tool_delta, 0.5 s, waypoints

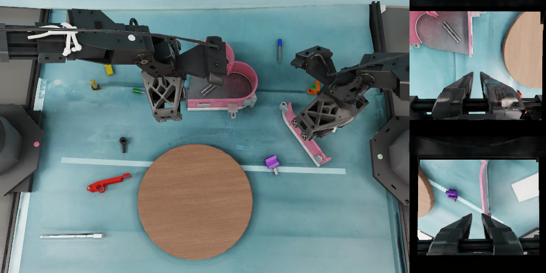R 259 722 216, -14 97 -22, 86 23 46, 18. L -24 686 282, 25 97 2, 3 1 -100, 12. Camera 815, 4 96 27, 100 -4 0

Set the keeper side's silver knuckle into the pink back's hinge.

R501507508473483497499 L500500500500500500499
